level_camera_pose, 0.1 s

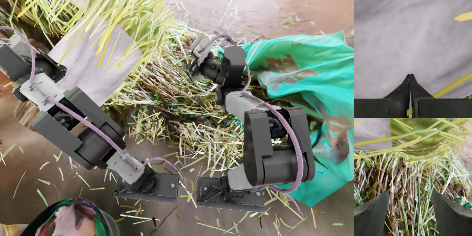R 14 506 485, -75 4 66, 62 -30 73, 57. L -426 498 463, -19 42 89, 84 -39 36, 0. Camera 842, -4 89 45, 100 4 0
R503626371425504566562470573057 L394624366481542589584461536000

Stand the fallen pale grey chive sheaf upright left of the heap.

R511631369418503557554475580070 L400636360486552584582459539000
